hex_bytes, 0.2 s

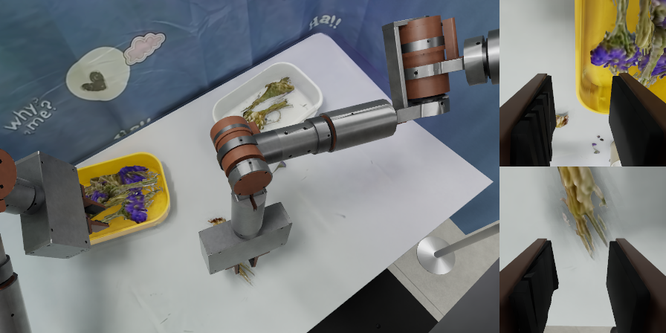R -13 740 127, -5 98 -21, 91 13 39, 26. L -268 655 188, 26 96 10, -32 -1 95, 26. Camera 809, 0 92 40, 100 0 0

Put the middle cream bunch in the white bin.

85B7EA8AD79E8F06EAA3A800800800800800800A6A
